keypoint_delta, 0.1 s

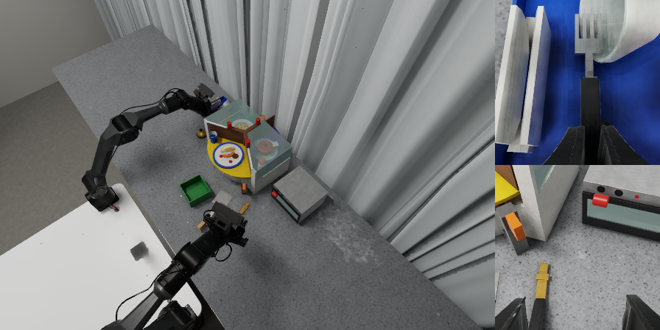R -33 858 347, 43 59 68, 84 1 -55, 49. L -175 1024 951, 44 80 41, 68 0 -74, 10. Camera 1065, 0 84 54, 100 0 0

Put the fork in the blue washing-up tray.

R500500500497500502504500497 L501498501497500503503500497
